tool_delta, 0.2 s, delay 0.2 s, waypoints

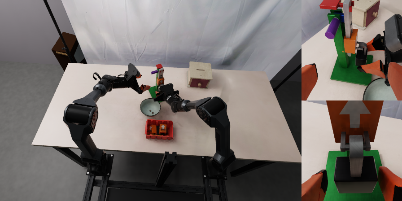R 89 865 632, -32 50 80, 93 0 37, 66. L -27 728 598, 74 50 45, 52 -1 -85, 90. Camera 943, 2 84 54, 100 -2 0

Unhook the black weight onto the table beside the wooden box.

R502502504500501501496 L499500499500500500501
